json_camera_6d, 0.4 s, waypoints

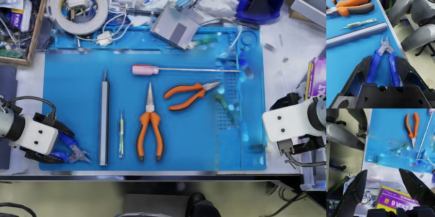R 214 38 746, -35 25 90, -20 -96 19, 67. L -202 79 829, 65 38 66, -36 92 -18, 53. Camera 847, 2 -19 -98
{"right": {"position": [0.214, 0.038, 0.746], "rotation": [-0.917, 0.114, -0.383, -0.198, -0.962, 0.188], "gripper": 0.067}, "left": {"position": [-0.202, 0.079, 0.829], "rotation": [0.673, 0.120, -0.730, -0.359, 0.916, -0.181], "gripper": 0.053}}

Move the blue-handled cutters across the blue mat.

{"right": {"position": [0.214, 0.038, 0.746], "rotation": [-0.916, 0.115, -0.384, -0.200, -0.962, 0.188], "gripper": 0.068}, "left": {"position": [-0.202, 0.076, 0.805], "rotation": [0.676, 0.114, -0.729, -0.358, 0.914, -0.189], "gripper": 0.012}}
